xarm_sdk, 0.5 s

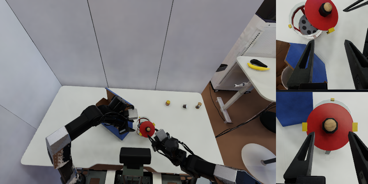R 222 -91 153, 74 54 -40, 61 -79 8, 51. L 234 21 213, 14 -63 -76, -98 -20 -1, 47. Camera -45 -3 853, 62 1 -78, 5 -100 3
right.set_servo_cartesian([222.2, -91.4, 153.3, 168.0, -66.2, 49.0])
right.set_gripper_position(447)
left.set_servo_cartesian([234.4, 21.2, 213.5, -179.1, -40.2, -79.2])
left.set_gripper_position(415)

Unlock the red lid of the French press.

right.set_servo_cartesian([242.8, -74.5, 133.5, 167.6, -66.2, 49.5])
right.set_gripper_position(435)
left.set_servo_cartesian([234.2, 21.3, 213.5, -179.1, -40.2, -79.2])
left.set_gripper_position(424)
